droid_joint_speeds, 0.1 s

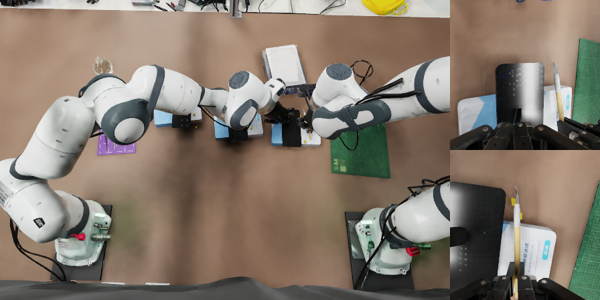R joints 18 8 14 -148 -4 153 27, 360 -289 57, -4 -2 -100, 13 -99 2, 7. L joints -41 57 -24 -85 -8 167 -42, 393 -205 45, 1 -58 -82, 0 -82 58, 1. Camera -150 25 1118, 36 1 -93, 3 -100 0

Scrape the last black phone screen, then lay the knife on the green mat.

[0.00, 0.01, 0.00, 0.00, -0.01, 0.02, 0.01, 1.00, 0.00, 0.00, 0.00, 0.00, 0.00, 0.00, 0.00, 1.00]
